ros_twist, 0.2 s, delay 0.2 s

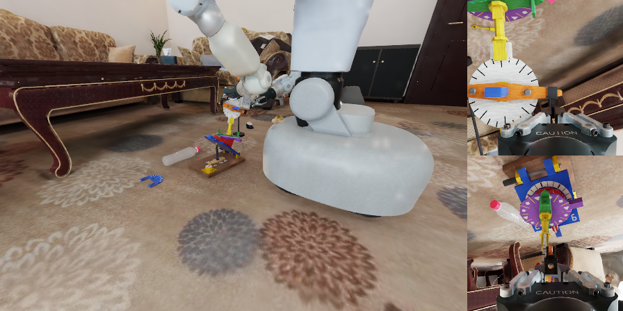R 371 -118 281, 44 82 -36, -85 51 14, 19. L 450 -1 338, 85 -42 -33, 52 79 34, 5. Camera -126 840 474, 47 -78 -41, -86 -52 0

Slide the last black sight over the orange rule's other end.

right_twist: {linear: {x: 0.000, y: 0.000, z: 0.000}, angular: {x: 0.00, y: 0.00, z: 0.00}}
right_gripper: {position: 0.000}
left_twist: {linear: {x: 0.003, y: -0.002, z: 0.000}, angular: {x: 0.00, y: 0.00, z: 0.00}}
left_gripper: {position: 0.000}
